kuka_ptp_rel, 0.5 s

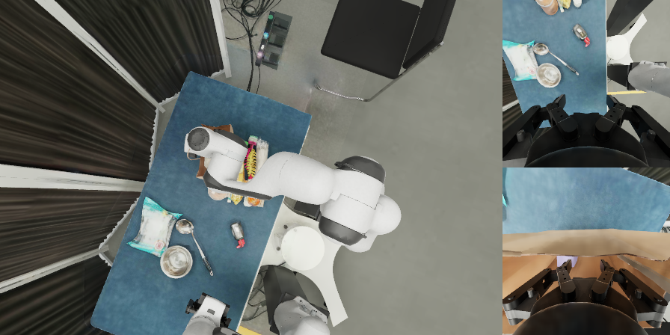R joints 9 10 -9 -123 -3 129 -61, 544 -264 183, -7 -7 -100, 30 -95 5, 62. L joints 0 -40 -1 -153 0 113 46, 332 245 309, -1 1 -100, -100 3 1, 85. Camera 362 -160 1422, 3 -7 -100, -91 -40 0

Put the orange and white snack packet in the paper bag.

R: PTP_REL {A1 0.99, A2 -15.81, A3 3.16, A4 -4.34, A5 -4.92, A6 -8.48, A7 10.78}
R: GRIP(46.4)
